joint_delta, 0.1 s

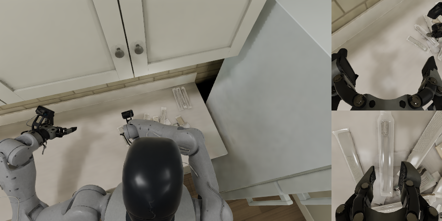R joints 29 -108 -37 -71 67 43 25, 440 160 48, 37 16 -92, 39 -92 0, 44. L joints 111 -31 -161 -116 -7 -18 -81, 354 460 309, 76 -29 -58, -34 -94 2, 121. Camera 22 -35 1120, 47 0 -88, 5 -100 2

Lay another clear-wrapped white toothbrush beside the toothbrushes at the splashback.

R501498499502499499501501
